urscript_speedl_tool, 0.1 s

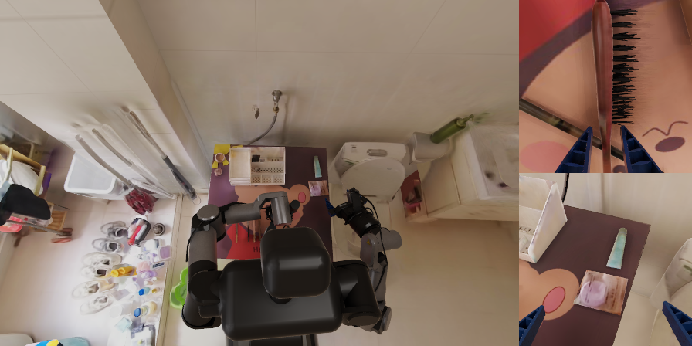R 329 1107 330, -30 57 76, 93 2 36, 101. L 82 1249 271, 3 100 5, -91 0 42, 24. Camera 1273, 0 93 37, 100 1 0

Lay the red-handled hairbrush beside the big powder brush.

speedl(in_tool([0.000, 0.000, 0.000, 0.00, 0.00, 0.00]), a=5) # right
rq_move(0) # right
speedl(in_tool([0.004, -0.002, 0.015, 0.00, 0.00, 0.00]), a=5) # left
rq_move(202) # left
